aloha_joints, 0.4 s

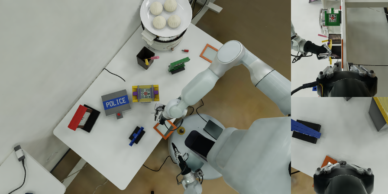R joints 9 72 -82 89 139 -17 43, 390 84 9, 9 30 -95, 26 -93 -27, 0. L joints 60 -46 67 -72 25 26 -83, 224 147 2, 88 -47 1, 0 -1 -100, 25. Camera 434 161 1176, 10 -13 -99, -80 -60 0
[1.046, -0.794, 1.172, -1.255, 0.444, 0.454, -1.441, 0.27, 0.161, 1.258, -1.427, 1.554, 2.431, -0.296, 0.743, 0.00]

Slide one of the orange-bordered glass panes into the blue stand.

[1.046, -0.794, 1.172, -1.255, 0.444, 0.454, -1.441, 0.27, 0.187, 1.244, -1.409, 1.583, 2.460, -0.310, 0.768, 0.00]
